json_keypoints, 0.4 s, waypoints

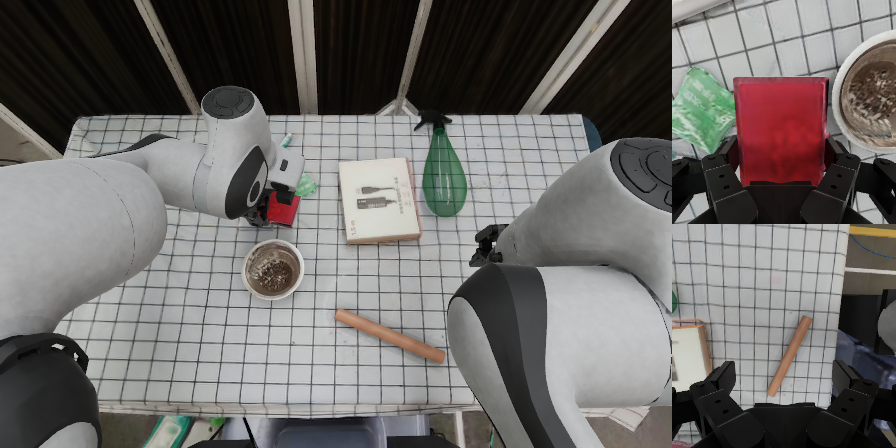R 326 -250 303, -3 0 -100, -100 -3 3, 85. L 565 96 101, 0 -2 -100, -97 26 0, 69. Camera 218 -32 838, 38 -2 -93, -2 -100 1
{"right": {"points": [329.3, -249.1, 422.5, 378.1, -248.3, 301.0, 273.2, -251.0, 304.1]}, "left": {"points": [565.1, 98.3, 220.9, 521.9, 108.0, 100.8, 607.7, 85.0, 100.9]}}

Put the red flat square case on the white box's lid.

{"left": {"points": [600.2, -72.3, 217.5, 575.8, -72.5, 97.5, 624.3, -72.6, 97.5]}}
